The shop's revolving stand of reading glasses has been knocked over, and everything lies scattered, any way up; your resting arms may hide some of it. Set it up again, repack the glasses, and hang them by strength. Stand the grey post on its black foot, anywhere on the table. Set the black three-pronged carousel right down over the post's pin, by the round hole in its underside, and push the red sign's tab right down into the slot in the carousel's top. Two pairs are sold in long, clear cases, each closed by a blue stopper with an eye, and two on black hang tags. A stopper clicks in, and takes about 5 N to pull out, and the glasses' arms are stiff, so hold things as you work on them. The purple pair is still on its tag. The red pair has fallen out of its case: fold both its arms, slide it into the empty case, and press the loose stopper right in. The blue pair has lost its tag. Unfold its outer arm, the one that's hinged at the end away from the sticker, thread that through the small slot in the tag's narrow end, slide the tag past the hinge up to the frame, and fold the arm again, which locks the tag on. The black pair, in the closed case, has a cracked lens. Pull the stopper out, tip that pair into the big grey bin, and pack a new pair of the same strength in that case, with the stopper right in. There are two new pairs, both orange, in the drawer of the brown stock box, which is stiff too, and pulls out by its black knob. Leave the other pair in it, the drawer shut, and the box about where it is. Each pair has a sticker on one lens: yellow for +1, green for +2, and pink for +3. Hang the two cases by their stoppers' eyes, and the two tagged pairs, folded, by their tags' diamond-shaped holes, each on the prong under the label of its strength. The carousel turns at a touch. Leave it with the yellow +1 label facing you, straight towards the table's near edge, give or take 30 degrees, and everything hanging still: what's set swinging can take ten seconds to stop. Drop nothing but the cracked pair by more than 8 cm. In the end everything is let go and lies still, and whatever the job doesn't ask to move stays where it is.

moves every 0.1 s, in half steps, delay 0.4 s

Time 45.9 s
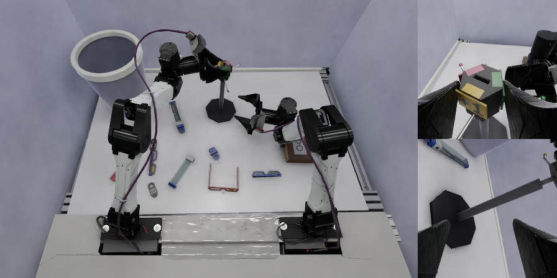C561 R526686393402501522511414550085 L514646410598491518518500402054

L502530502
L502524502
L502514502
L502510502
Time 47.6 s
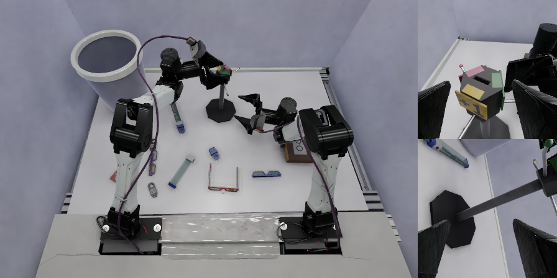C561 R526686393402501522511414550085 L515651410598490518518501402080

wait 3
L478488496
L457472491
L437456489
L421428486
L418404478
L423388467508498497500
L436410448500488498487
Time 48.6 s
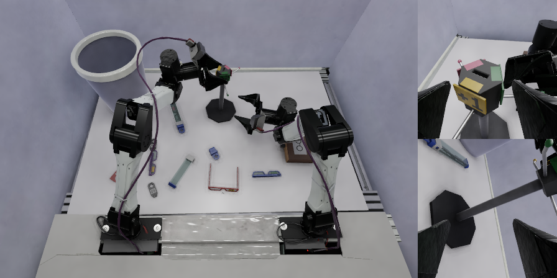C561 R526686393402501522511414550085 L511654410598492518518499402080

L443442436490474501487
L447474428480464501490
L445486438480454501500
L440492448480448503500
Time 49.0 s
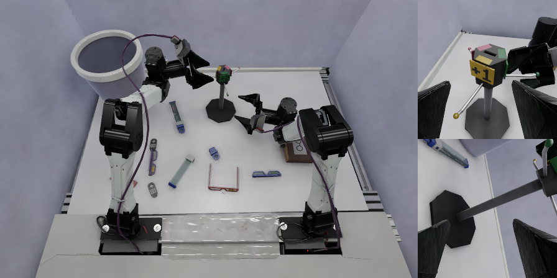C561 R526686393402501522511414550085 L500650410598493520520498402078

L437500456480444503500
L433504459480444505500
L433506459480444505500
L431508457478444506500
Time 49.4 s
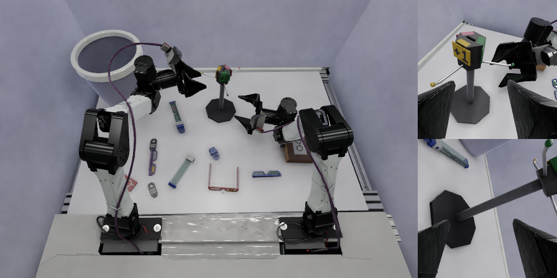C561 R526686393402501522511414550085 L493651398594498533533486407067

L431510455478444506500
L430514453476444506500
L432518451476444504500
L434522449474444504500
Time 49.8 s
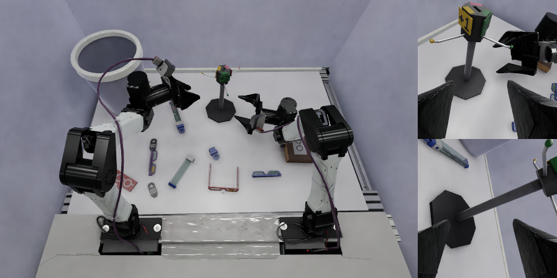C561 R526686393402501522511414550085 L486656389584507554554476419067

L434526449472444502500
L438526446472446502500
L440528442472446502500
L440532440472446502500
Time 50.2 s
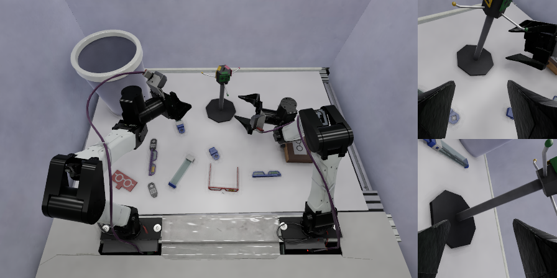C561 R526686393402501522511414550085 L475661379565519574575470442067

L439536438470446502500
L437538438470446502500
L435540438468444502500
L433542437468444502500
